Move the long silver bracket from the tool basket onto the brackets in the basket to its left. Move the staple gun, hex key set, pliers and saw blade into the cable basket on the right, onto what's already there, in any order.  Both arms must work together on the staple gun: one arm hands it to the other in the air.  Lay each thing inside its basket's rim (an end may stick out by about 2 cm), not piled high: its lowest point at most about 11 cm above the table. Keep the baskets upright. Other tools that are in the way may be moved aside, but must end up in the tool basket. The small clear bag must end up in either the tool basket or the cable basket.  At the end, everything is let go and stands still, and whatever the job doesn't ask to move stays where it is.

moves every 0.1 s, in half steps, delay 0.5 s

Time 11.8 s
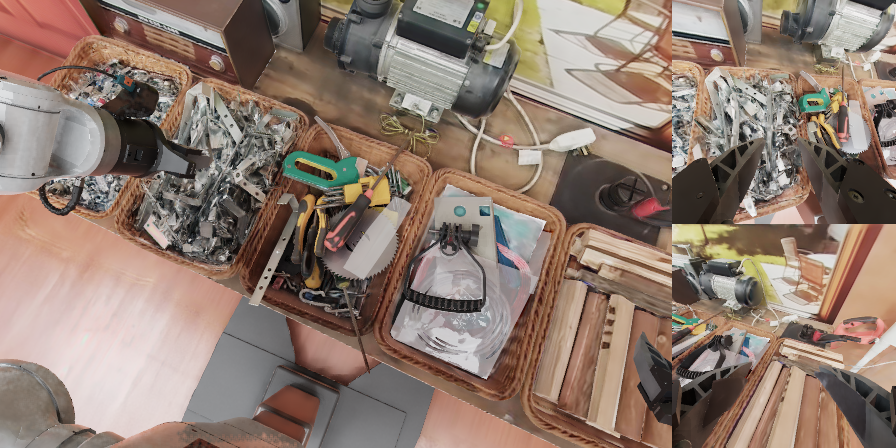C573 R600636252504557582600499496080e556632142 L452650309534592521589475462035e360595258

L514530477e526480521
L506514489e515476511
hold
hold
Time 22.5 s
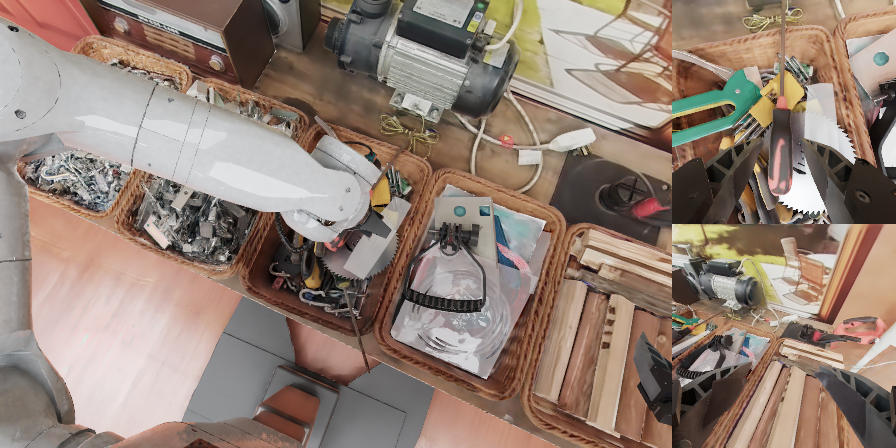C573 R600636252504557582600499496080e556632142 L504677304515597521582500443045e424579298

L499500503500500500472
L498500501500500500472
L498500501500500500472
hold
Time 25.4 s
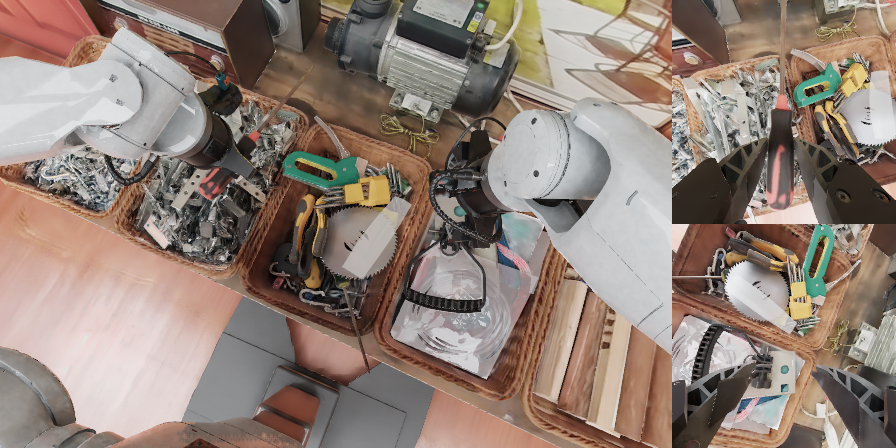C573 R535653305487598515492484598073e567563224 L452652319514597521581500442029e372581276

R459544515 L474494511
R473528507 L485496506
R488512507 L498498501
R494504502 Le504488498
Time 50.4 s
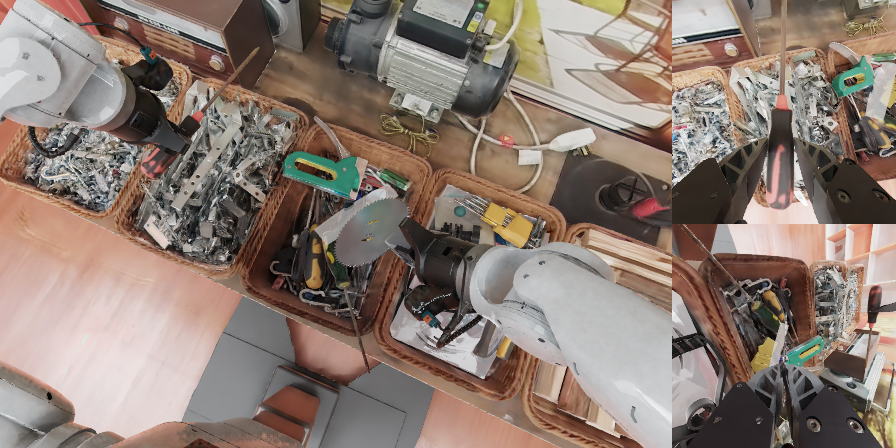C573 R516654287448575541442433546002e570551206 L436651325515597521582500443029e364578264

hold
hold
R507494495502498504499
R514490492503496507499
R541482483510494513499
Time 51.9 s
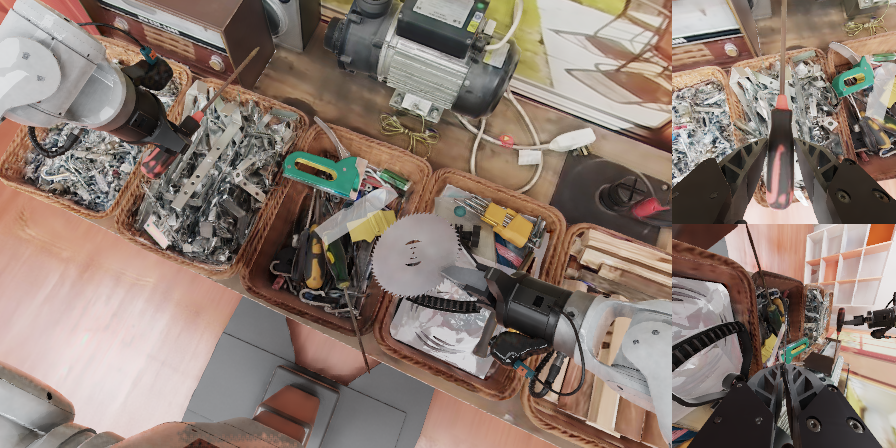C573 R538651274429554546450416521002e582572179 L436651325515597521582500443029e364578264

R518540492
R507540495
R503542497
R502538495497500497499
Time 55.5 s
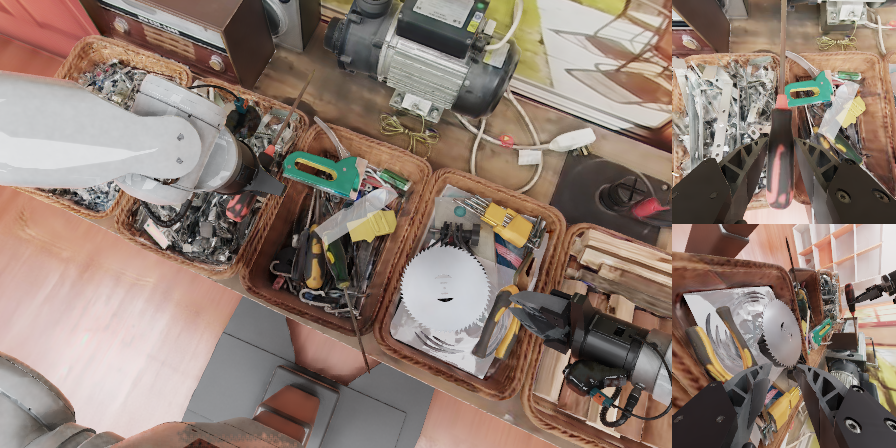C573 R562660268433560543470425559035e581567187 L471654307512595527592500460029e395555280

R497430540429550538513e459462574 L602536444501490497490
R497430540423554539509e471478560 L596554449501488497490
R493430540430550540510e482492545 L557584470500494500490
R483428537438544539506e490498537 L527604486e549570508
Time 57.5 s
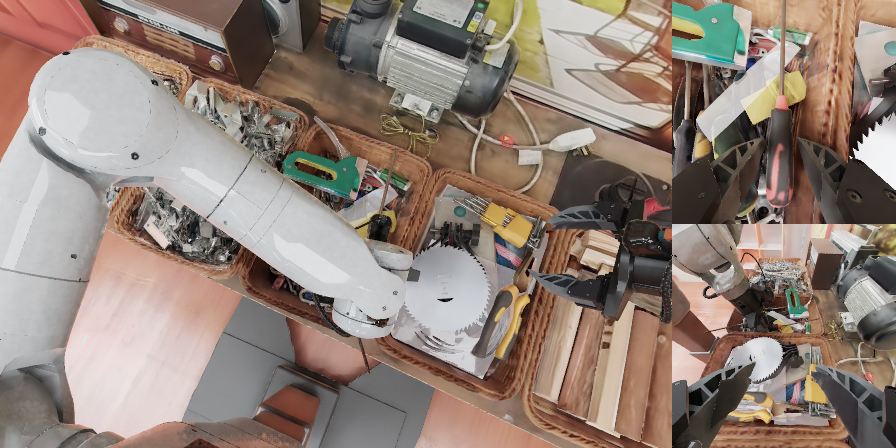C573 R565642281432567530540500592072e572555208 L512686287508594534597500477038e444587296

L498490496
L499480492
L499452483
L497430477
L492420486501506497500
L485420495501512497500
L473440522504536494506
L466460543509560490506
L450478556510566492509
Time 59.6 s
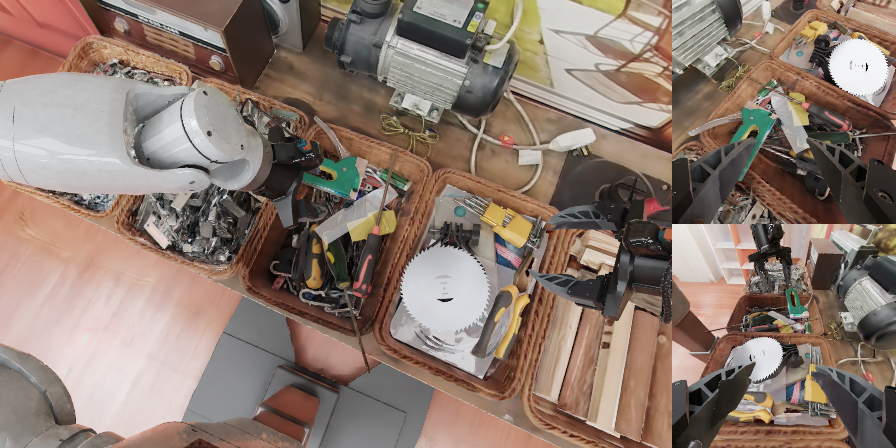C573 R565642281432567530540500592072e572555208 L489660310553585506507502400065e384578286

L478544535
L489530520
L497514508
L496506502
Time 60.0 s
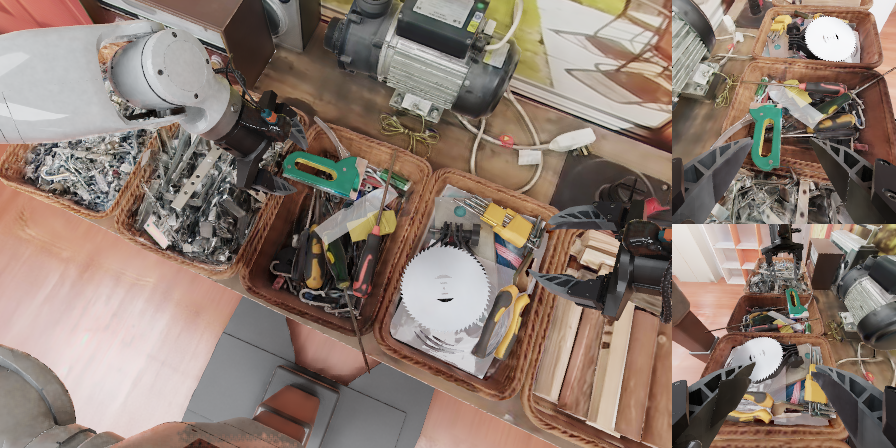C573 R565642281432567530540500592072e572555208 L480661321554584493476508403070e383578285

hold
hold
L506508500
L513518499
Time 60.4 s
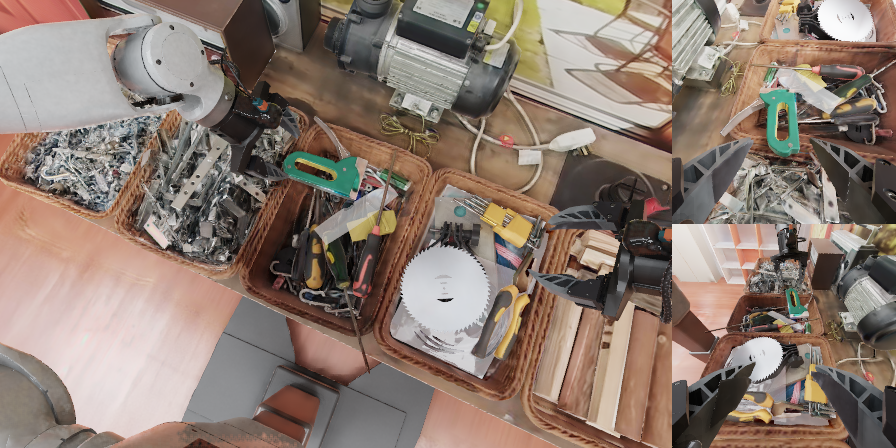C573 R565642281432567530540500592072e572555208 L477668326554584493477507403070e385580287

L521530498497502499500
L525538498
L521534498
L518526497
L517518499
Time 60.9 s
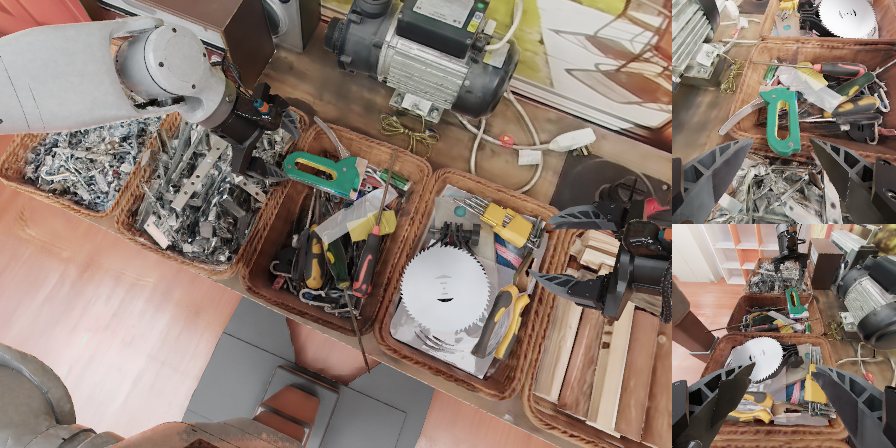C573 R565642281432567530540500592072e572555208 L478670326554584493477507403070e386581288

L514518498
L508510499500500500460e516492506
L504502500500500500460e510490504
L500498504501500502460
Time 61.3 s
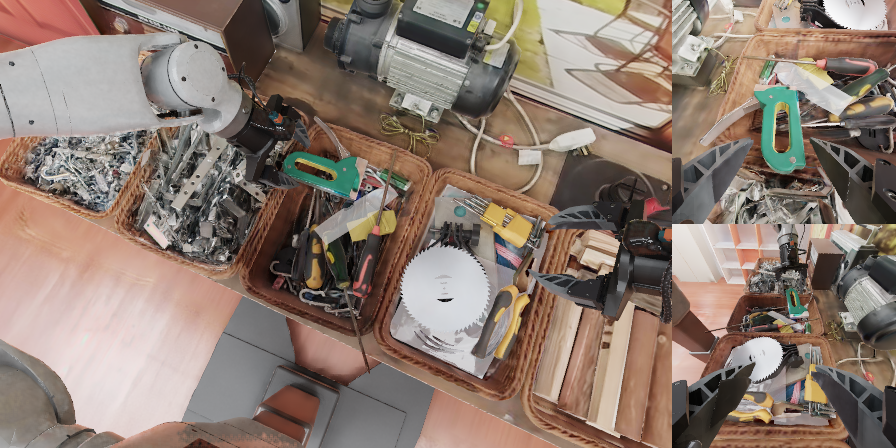C573 R565642281432567530540500592072e572555208 L482677326554584492476506403070e391582291

L499498503500500500460
L499498503500500500460
L499498503500500500460
hold
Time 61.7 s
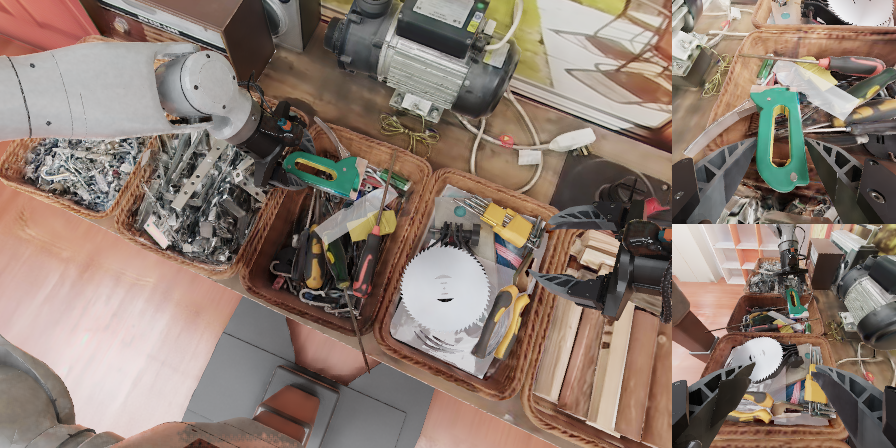C573 R565642281432567530540500592072e572555208 L484679325554584491476506403052e393583292

hold
hold
hold
R491500504 L499488503
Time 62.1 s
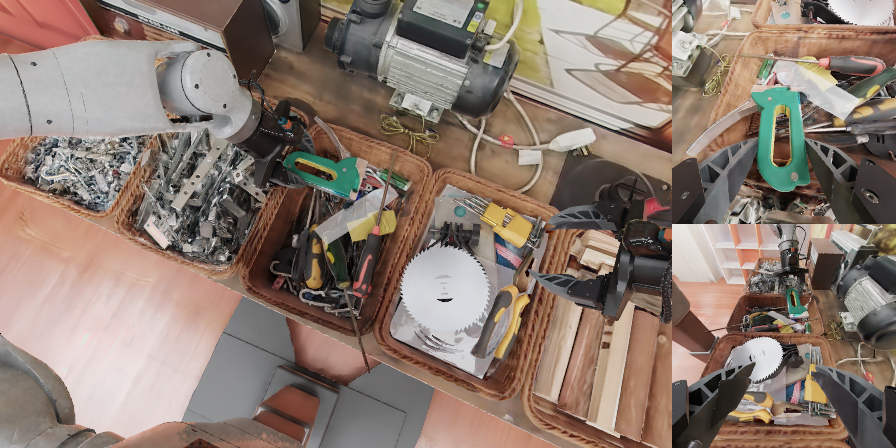C573 R565642281432567530540500592072e572555208 L484679325554584491475506403051e394582292

R482500510 L499478503
R463500516 L502462499
R452500520 L506450498
R446500521 L512430493
R446500521 L519416488
R448500520 L543422473499504492490
R448498520e493494505 L564436460495510487490
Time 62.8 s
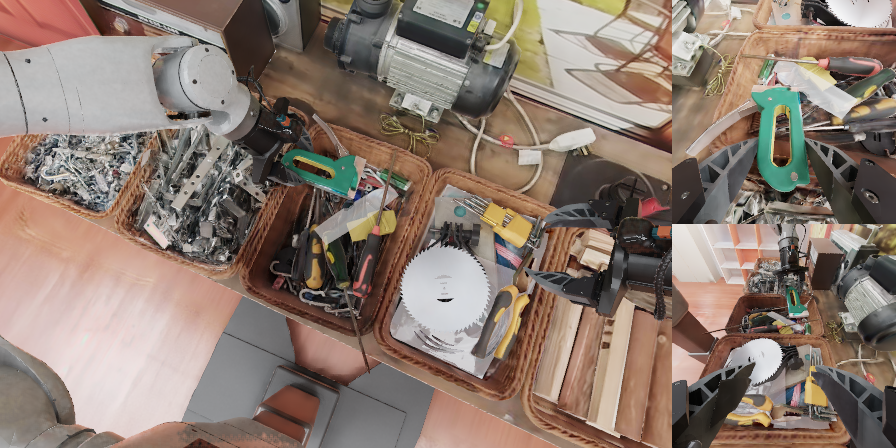C573 R562642283432567530540500592072e571554209 L483676325553584491475505403051e393580291

R446498521e495496504 L574456449494514485490
R444498521 L578466448494512485490
R445500519 L577474446492512486490
R447502518 L579474445492514486490
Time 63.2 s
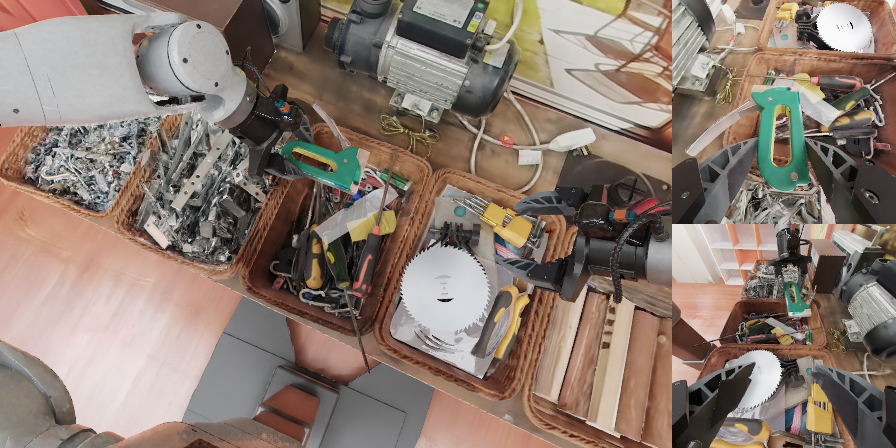C573 R552643288432567530540500592072e568552211 L487663323554583490476505403051e391576290

R447502518 L573474452493512488490
R447502518 L568476456493510488490
R458502513 L550482470496508491490
R469504509e500504506 L533488480498506494490
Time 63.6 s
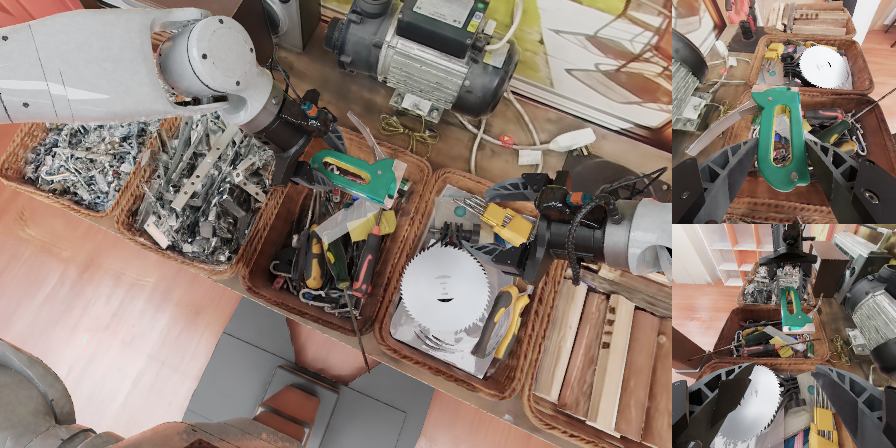C573 R542642292432567530540499592072e566550214 L501656312561577481468502405051e396575292

R482504503e504504500 L516490491
R491500499 L509492496
L506492498
L506492498
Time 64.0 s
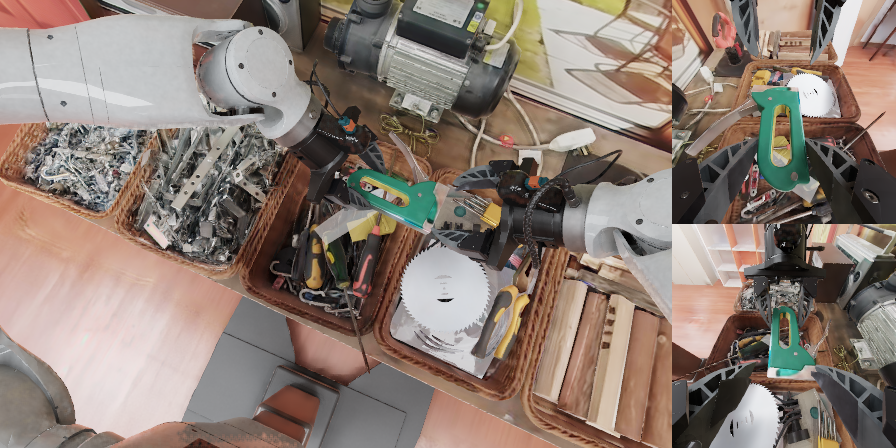C573 R532642296432567530540499592072e563549217 L514652303564572472461500408051e403576294

L505492496
L505494496
L506494498
L506492498
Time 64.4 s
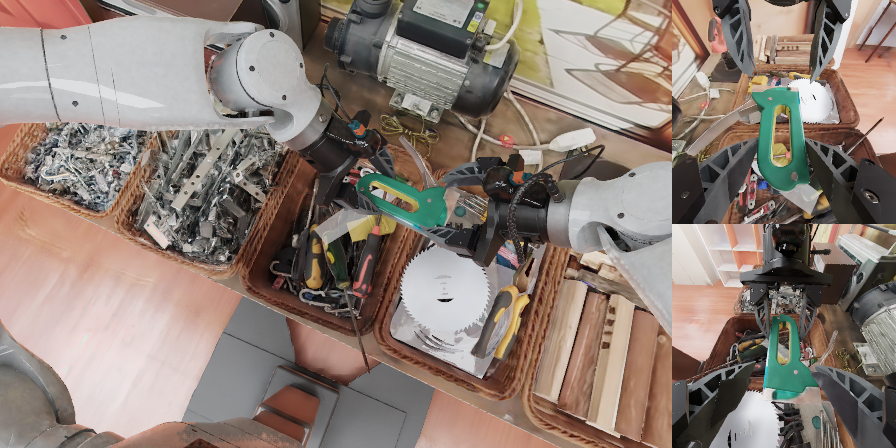C573 R530643296432567530540500592072e563549217 L515652303564571472460499408051e404576295

L506492498
L506492498
L506492498
L506492498
L504496498
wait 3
R493506505
R488512507
R474524511496498502500
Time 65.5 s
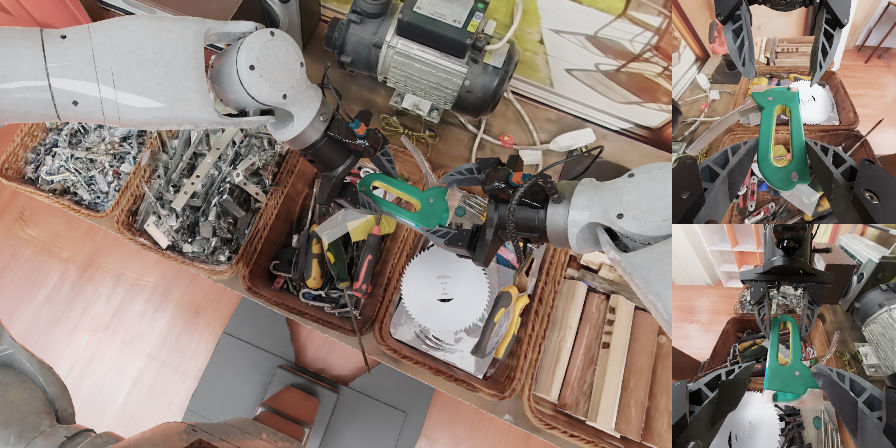C573 R530643296432567530540500592072e563550218 L516651303564571471460500408051e405576295

R464534513
R467534514496498502500
R472528512
R481522510
R482520508
R483516507
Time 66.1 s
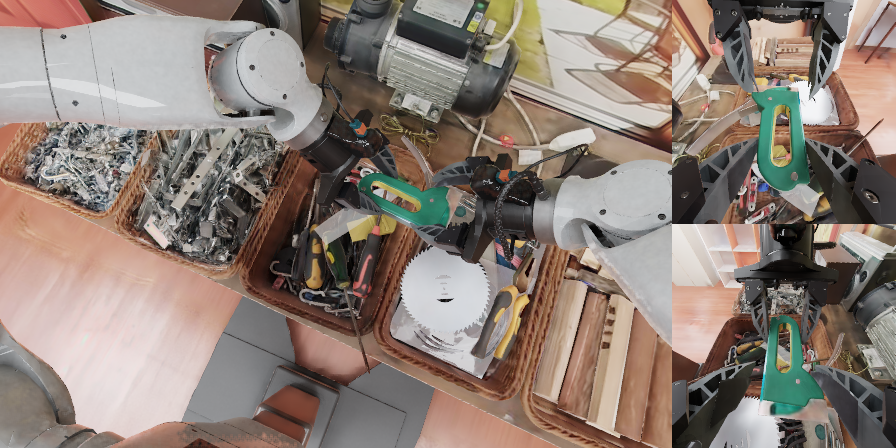C573 R526647299431566529540501592072e562551221 L516651303565571471460500408051e405576295

R485514506
R493506503500500500460e505508502
R496502502500500500460e508506499
R498500501501500502460
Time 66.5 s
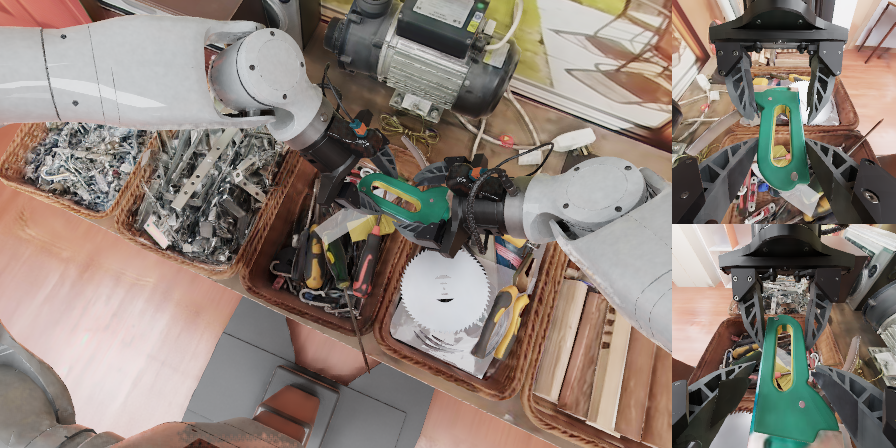C573 R521652301431566528539502592072e561554226 L516651303565571471460500408051e405576295

R500502500501500502460
R500502500500500500460
R500502500500500500460
hold
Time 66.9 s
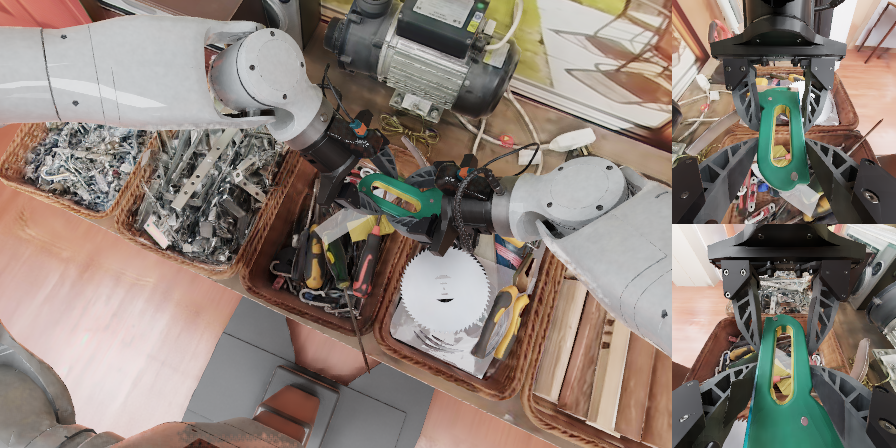C573 R519653301431567528539502592053e561555227 L516651302565571471460500408051e405576295

hold
hold
hold
L500500500500498500518
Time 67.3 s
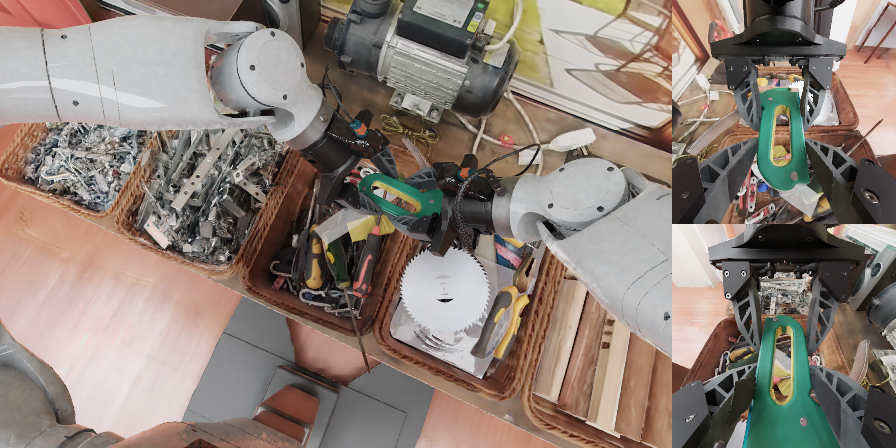C573 R519653301430566528539502592053e562555227 L516651302565571471460500408051e405576295

L500500500500498500518
L497500499500500500514
L495504498
L495504498
L495506498
L495506498
L490498502
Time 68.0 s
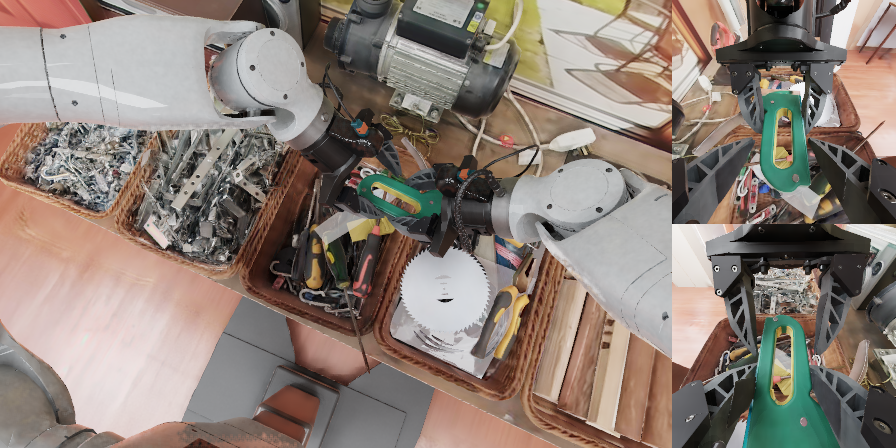C573 R519654301430566528539502592053e562555227 L517651303565570472460500408067e404576295

L484492504
R508500492500500496490 L472480512
R517500484500500494490 L462470514
R538504462500500485490 L454466519
R555508444501500478490 L450468521
R570508429502502473490 L439466526
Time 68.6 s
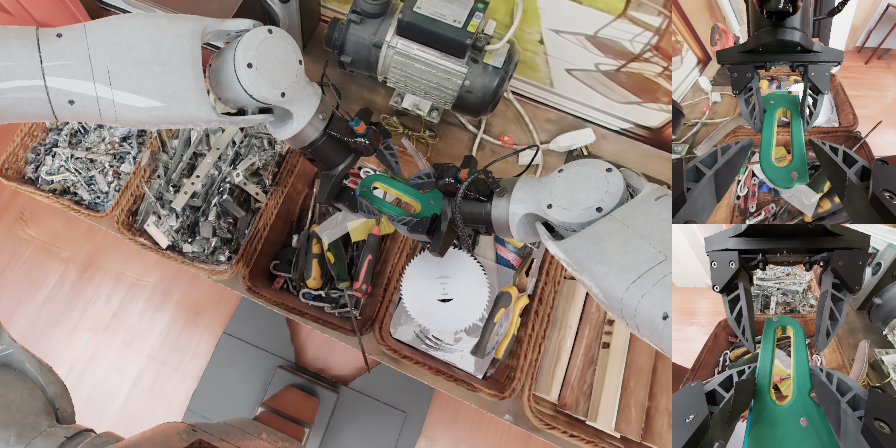C573 R519654301430566528539502592053e562555226 L515649303565570472460500408067e403575294

R581508418504502468490e507460423 L429464532
R578524422505502470490e511474433 L433470532
R566536431504504474490 L443474529
R536554457501502487490 L460484519
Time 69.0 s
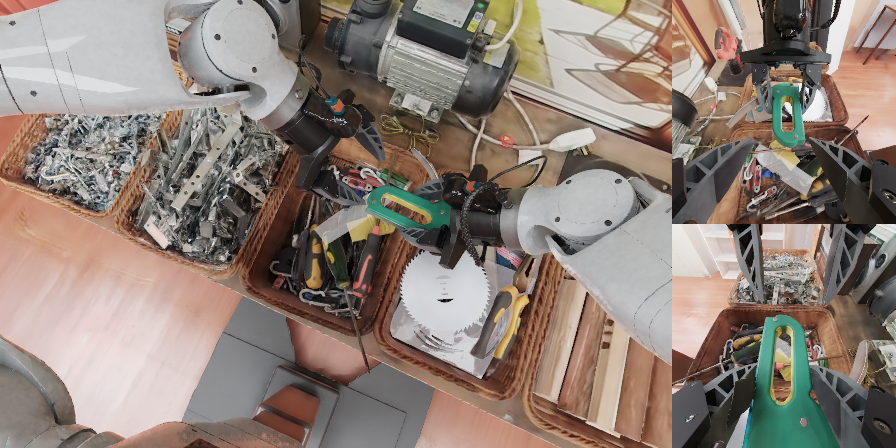C573 R526655294438573528538498592053e562551221 L507642306565570471460500408067e396573291

R510562483 L473492514
R500552494 L485500506
R499536498e520526511 L493502503
R499524503e517522504 L496506500
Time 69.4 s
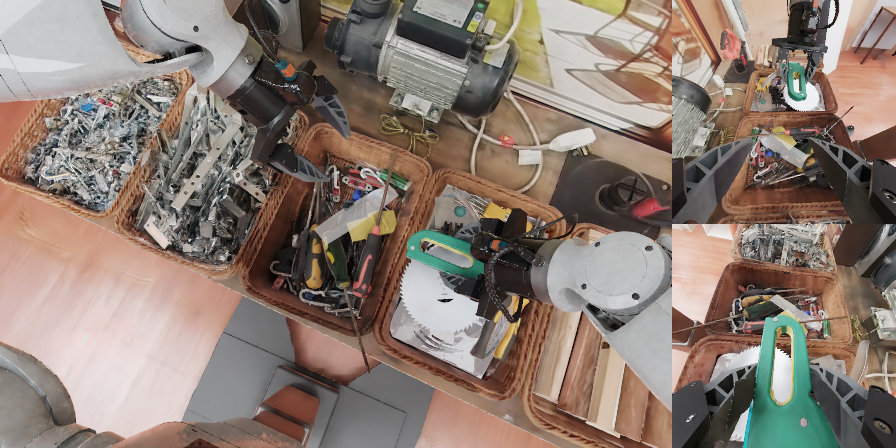C573 R542660279456584531537486592053e563546212 L494634312565570471460500409067e388572287

R499522503 L496506500
R501512502500500500514 L497506499
R500504500500500500514 L497506499
R501502502500500500511 L497506499
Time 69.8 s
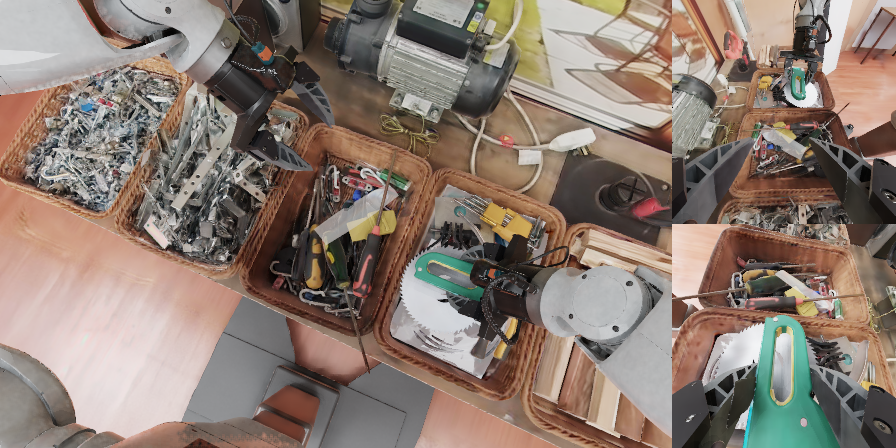C573 R544670276457585530537486592053e565548213 L491633313565570472460500408067e386572285

L497506499
L497506499
L497504499
L497504499
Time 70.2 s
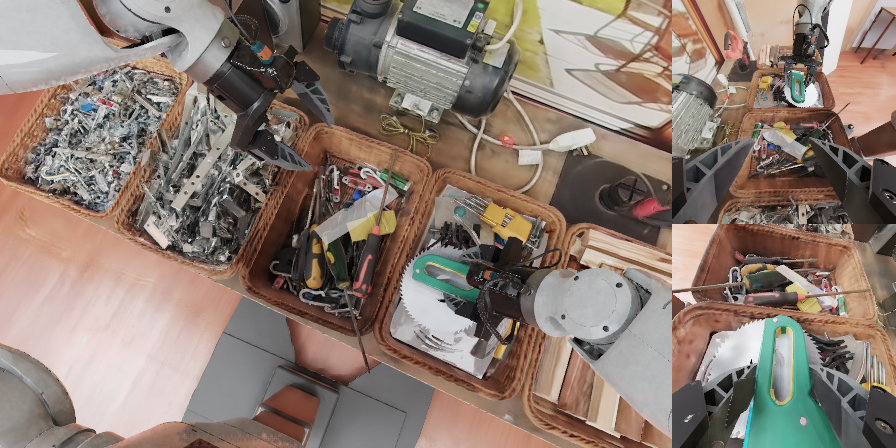C573 R544673277457585531538486592064e566551214 L491633314565570472460500408067e386572285

hold
hold
hold
hold
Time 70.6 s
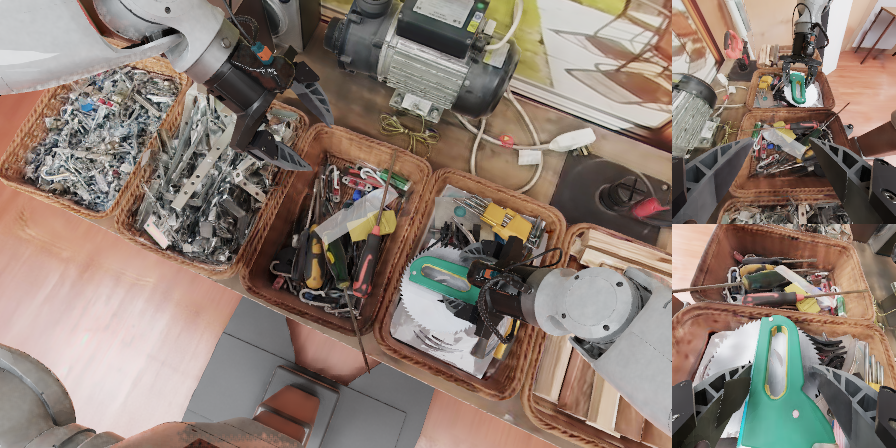C573 R544673277457585531538486592065e566550213 L491633313565571472460500408067e386572285

R505490496
R508480492
R519466488
R523458484
R533446482
R540440477
R545436477e500480433
R547436478e500484433
R537452489
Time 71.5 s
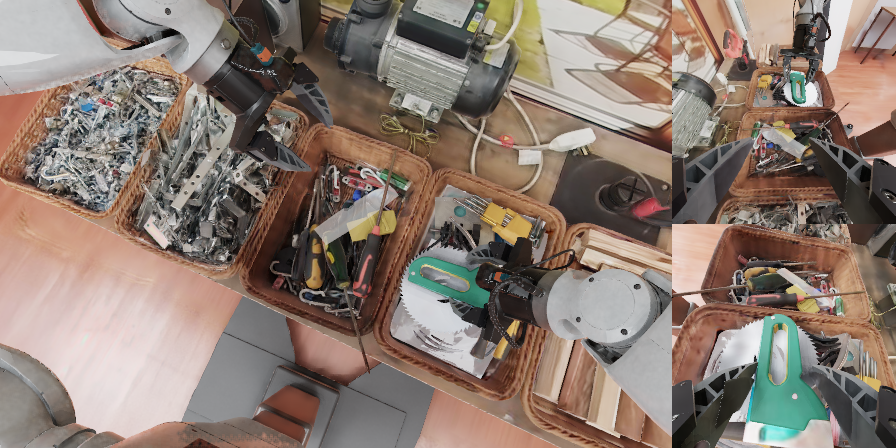C573 R547667274457585530537487592065e566548208 L491633313565571472460500408067e386573285

R526468494
R511484495
R504494500
hold
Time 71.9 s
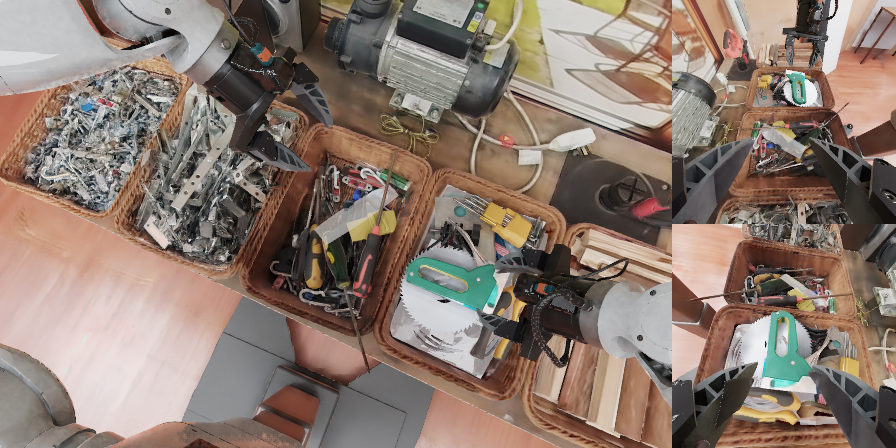C573 R555655268456585529537488592065e565544199 L491633313565571472460500408067e386573285

hold
hold
hold
hold
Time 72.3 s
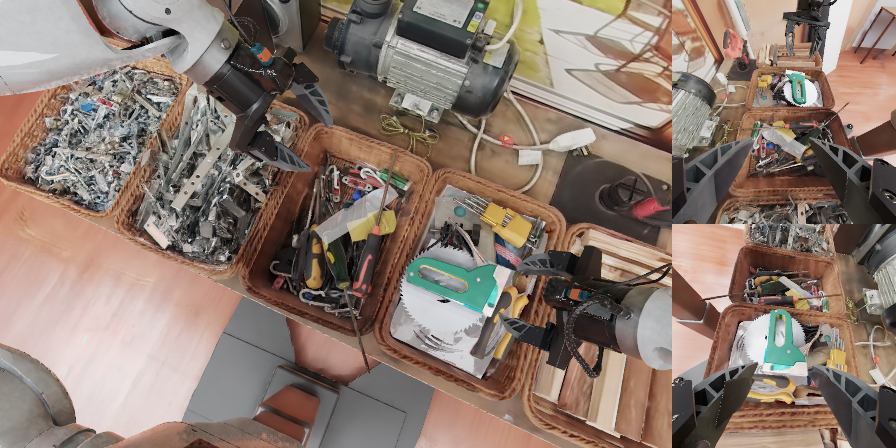C573 R558651268457585530537486592065e565542194 L491633313565571472460500408067e386573285

hold
hold
hold
hold
